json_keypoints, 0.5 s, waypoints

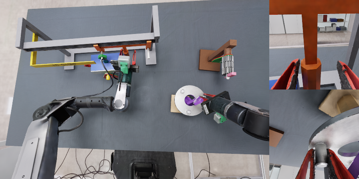R 352 -269 153, 39 19 -90, -46 89 -1, 14. L 548 52 196, 99 -13 -6, -13 -99 -3, 50. Camera 304 -8 717, 15 7 -99, -2 -100 -7
{"right": {"points": [304.6, -292.2, 261.2, 359.8, -284.5, 153.5, 344.2, -254.3, 153.0]}, "left": {"points": [429.4, 67.2, 203.1, 543.5, 16.8, 194.7, 552.8, 86.6, 196.8]}}

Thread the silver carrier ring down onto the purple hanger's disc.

{"right": {"points": [300.2, -286.9, 254.8, 351.7, -272.0, 147.0, 342.3, -254.3, 146.8]}, "left": {"points": [429.3, 67.1, 203.2, 543.5, 16.6, 194.7, 552.8, 86.6, 196.8]}}
